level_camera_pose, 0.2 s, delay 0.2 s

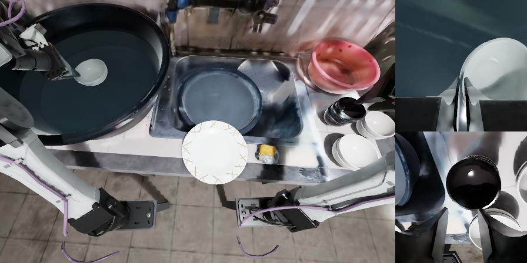R 513 397 264, -7 89 45, 90 25 -35, 41. L -453 472 433, 10 75 66, 93 -31 21, 5. Camera 752, 1 92 39, 100 -2 0
R628599316493589545590525465041 L387618358510575566593469521005

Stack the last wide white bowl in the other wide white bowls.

R616595314494589545589525462041 L397602347511571570594470517000
